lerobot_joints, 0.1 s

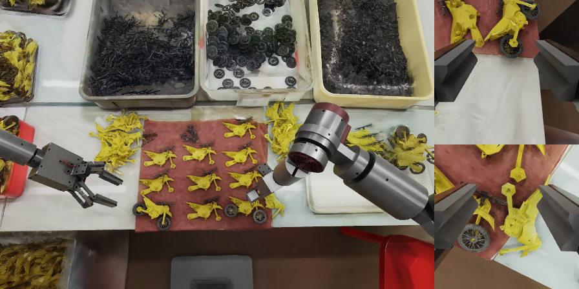R joints -28 74 37 -70 59 99 28, 391 -163 40, -1 6 -100, 49 -87 -5, 52. L joints 19 48 -17 -68 -118 77 53, 385 241 95, -27 -58 -77, -95 4 30, 51. Camera 282 -30 820, 31 -1 -95, -2 -100 0
{"right_j1.pos": -27.7, "right_j2.pos": 74.1, "right_j3.pos": 37.3, "right_j4.pos": -70.3, "right_j5.pos": 58.8, "right_j6.pos": 99.0, "right_j7.pos": 28.4, "right_grip.pos": 63, "left_j1.pos": 18.9, "left_j2.pos": 48.2, "left_j3.pos": -17.4, "left_j4.pos": -67.8, "left_j5.pos": -118.2, "left_j6.pos": 77.3, "left_j7.pos": 53.1, "left_grip.pos": 62}

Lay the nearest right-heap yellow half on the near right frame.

{"right_j1.pos": -28.3, "right_j2.pos": 73.1, "right_j3.pos": 37.8, "right_j4.pos": -70.7, "right_j5.pos": 59.0, "right_j6.pos": 98.5, "right_j7.pos": 29.3, "right_grip.pos": 64, "left_j1.pos": 18.9, "left_j2.pos": 48.2, "left_j3.pos": -17.4, "left_j4.pos": -67.8, "left_j5.pos": -118.2, "left_j6.pos": 77.3, "left_j7.pos": 53.1, "left_grip.pos": 63}
